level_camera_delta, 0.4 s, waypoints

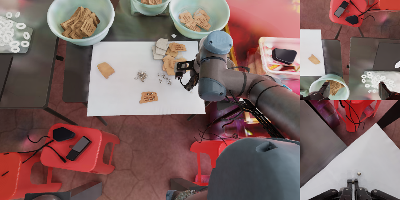R 214 730 319, 0 100 0, -65 0 -76, 6. L -423 350 182, -4 89 45, -100 -1 -6, 87. Camera 768, 4 95 32, 100 -4 0

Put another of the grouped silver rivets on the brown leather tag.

R380488492501453500495 L500500500500500500501
